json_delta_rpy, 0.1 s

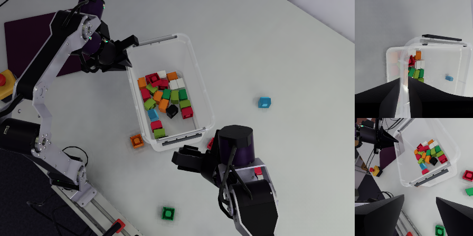R 227 80 251, 10 64 -76, 53 -68 -50, 48. L 318 381 164, 37 -26 -89, 74 -50 46, 10. Camera 61 -23 970, 27 24 -93, 66 -75 0

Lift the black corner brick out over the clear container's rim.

{"right": {"position": {"x": -1.0, "y": 14.7, "z": 2.0}, "rotation": {"roll": 0.6, "pitch": 2.7, "yaw": 2.0}}, "left": {"position": {"x": -0.8, "y": -10.3, "z": 0.0}, "rotation": {"roll": -0.1, "pitch": 0.0, "yaw": -2.7}, "grip": 0.00}}
